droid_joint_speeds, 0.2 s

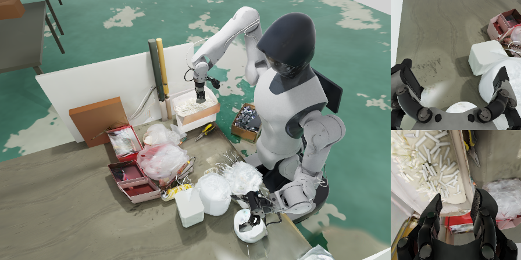R joints 90 -73 -106 -121 -107 -4 -45, 301 -363 270, 1 0 -100, 15 99 0, 50. L joints 83 -84 -123 -126 51 -33 -63, 457 347 294, 92 -25 -30, -26 -97 0, 121. Camera 718 625 1186, -24 -62 -74, -93 38 -2

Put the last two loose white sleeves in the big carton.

[0.05, -0.06, 0.06, -0.02, 0.08, -0.03, -0.05, 0.59, 0.00, 0.00, 0.00, 0.00, 0.00, 0.00, 0.00, 0.00]
